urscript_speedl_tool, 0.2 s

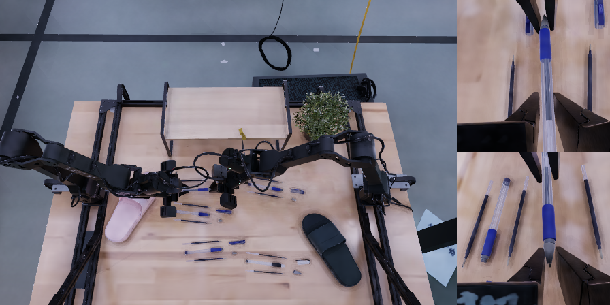R -46 1006 316, -70 70 -15, -4 18 98, 7. L -133 1000 312, 68 72 17, 5 19 -98, 9. Camera 1051, 1 91 41, 100 -1 0

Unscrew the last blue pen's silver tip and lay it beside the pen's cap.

speedl(in_tool([0.002, 0.001, -0.003, -0.54, 0.01, -0.52]), a=5) # right
rq_move(255) # right
speedl(in_tool([0.000, -0.003, -0.001, -0.55, 0.02, -0.50]), a=5) # left
rq_move(255) # left
